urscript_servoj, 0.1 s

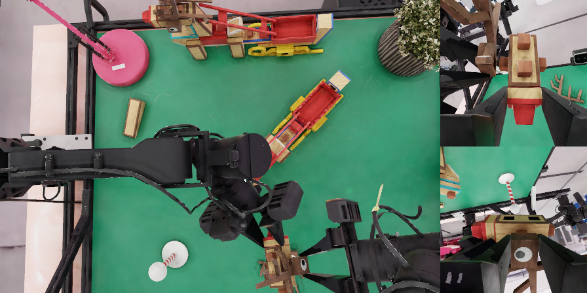R joints 25 74 64 -23 6 -158, -147 -86 275, -25 80 -54, -96 -13 26, 25. L joints 3 108 88 -21 53 70, -115 -29 254, -78 -50 -38, -26 81 -53, 31. Camera 13 -20 822, 5 13 -99, 0 -99 -13
servoj([0.4298, 1.2987, 1.1171, -0.3988, 0.1003, -2.7565]) # right
rq_move(173) # right
servoj([0.0565, 1.8875, 1.5304, -0.3644, 0.9221, 1.2162]) # left
rq_move(154) # left

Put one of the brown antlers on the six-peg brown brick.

servoj([0.4277, 1.3068, 1.1188, -0.3920, 0.0976, -2.7562]) # right
rq_move(220) # right
rq_move(200) # left
